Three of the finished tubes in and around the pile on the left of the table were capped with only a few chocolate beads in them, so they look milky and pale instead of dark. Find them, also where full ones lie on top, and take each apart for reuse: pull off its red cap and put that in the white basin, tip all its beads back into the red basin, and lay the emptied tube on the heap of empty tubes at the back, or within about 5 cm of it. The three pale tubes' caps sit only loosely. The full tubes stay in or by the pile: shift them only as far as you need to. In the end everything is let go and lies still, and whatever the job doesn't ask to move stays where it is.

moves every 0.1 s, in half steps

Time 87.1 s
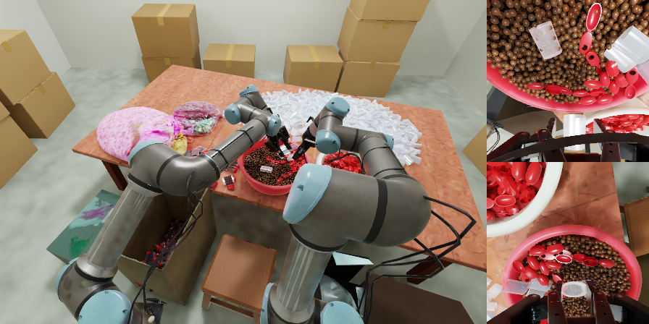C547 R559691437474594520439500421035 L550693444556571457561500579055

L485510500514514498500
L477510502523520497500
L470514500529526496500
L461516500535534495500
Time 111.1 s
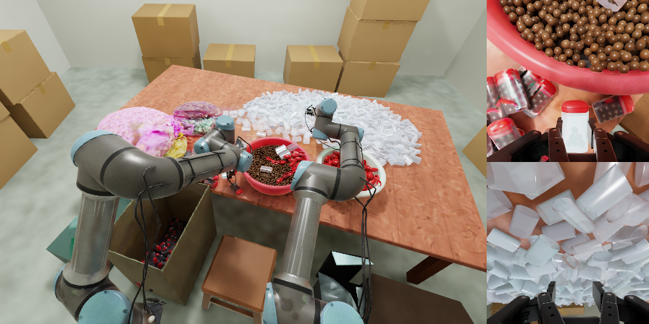C547 R609714545512568573401500516054 L483727441499600499535499406035

L501446502
L500446500
L500446500
L500446500
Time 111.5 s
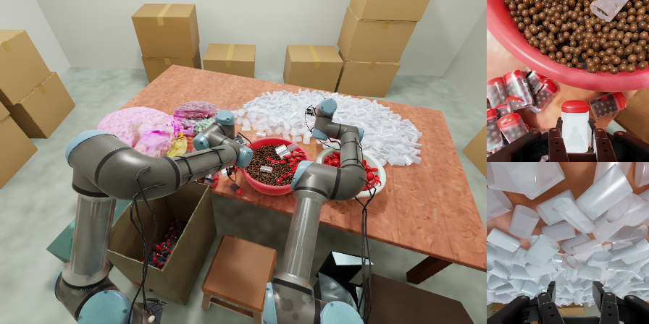C547 R609714545512568573401500516054 L483721441499600499535499406035

L501446502
L501446502
L501446502
L501446502
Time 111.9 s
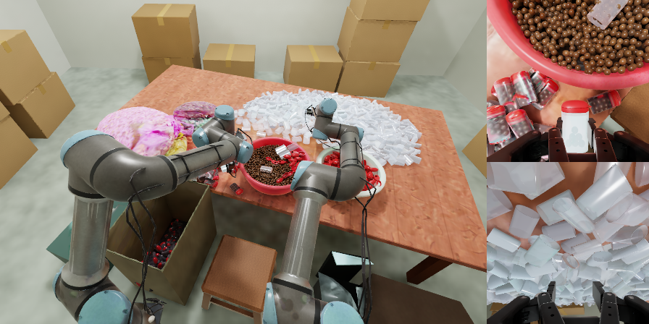C547 R609714545512568573401500516054 L483715441499600499535499406035

L500446500
L500446500
L500446500
L500446500
